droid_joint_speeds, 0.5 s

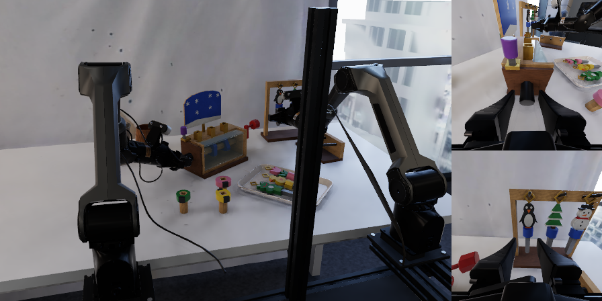R joints -2 135 -79 3 -46 -2, 622 -249 127, 99 4 -10, 4 -100 1, 39. L joints -3 126 -60 74 -56 -33, 444 130 61, 47 -78 -42, -85 -52 1, 46. Camera -578 232 528, 90 -20 -40, -22 -98 0

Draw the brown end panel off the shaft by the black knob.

[0.00, 0.00, 0.00, 0.00, 0.00, 0.00, 0.61, 0.00, 0.00, 0.00, -0.01, 0.01, 0.01, 0.99]
